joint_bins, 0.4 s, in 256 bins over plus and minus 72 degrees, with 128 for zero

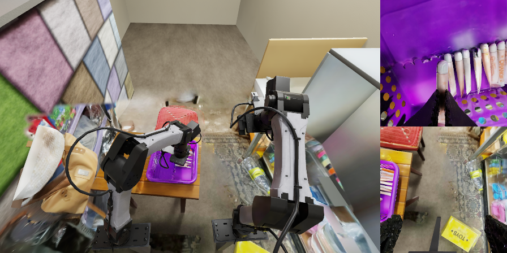R joints -14 78 98 -85 -6 -12, 276 -275 308, 43 0 -90, -1 -100 -1, 94. L joints -41 113 84 -61 -3 -108, 285 0 60, 3 5 -100, 92 -39 1, 8. Camera -125 -19 810, 64 -4 -76, -5 -100 1

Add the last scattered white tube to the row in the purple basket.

128 128 128 128 128 128 255 126 132 128 130 127 121 6
